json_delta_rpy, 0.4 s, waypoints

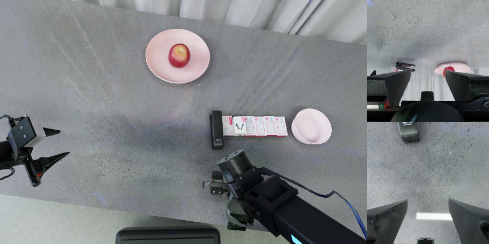R 206 -165 79, 22 -4 -97, -9 -100 2, 59. L 285 279 150, 39 -66 -64, 86 52 -1, 60. Camera 150 7 715, 33 -6 -94, 0 -100 6

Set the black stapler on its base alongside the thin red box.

{"right": {"position": {"x": 4.3, "y": 2.7, "z": 2.1}, "rotation": {"roll": 0.8, "pitch": -1.3, "yaw": 0.1}, "grip": 0.70}, "left": {"position": {"x": -0.1, "y": -0.1, "z": -0.2}}}
